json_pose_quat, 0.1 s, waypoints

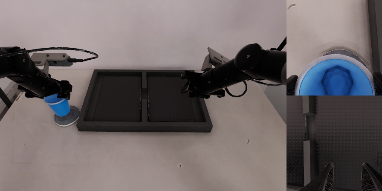R 424 -133 121, 43 43 -80, -4 -87 -49, 29. L 422 288 102, 43 -1 -90, -1 -100 0, 71. Camera 10 11 512, 71 0 -70, 0 -100 1
{"right": {"position": [0.424, -0.133, 0.121], "rotation": [0.241, -0.945, 0.072, -0.208], "gripper": 0.029}, "left": {"position": [0.422, 0.288, 0.102], "rotation": [0.001, 0.975, -0.007, 0.221], "gripper": 0.071}}

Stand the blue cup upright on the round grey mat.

{"right": {"position": [0.424, -0.118, 0.143], "rotation": [0.263, -0.940, 0.057, -0.207]}, "left": {"position": [0.424, 0.287, 0.104], "rotation": [0.001, 0.975, -0.006, 0.222], "gripper": 0.070}}
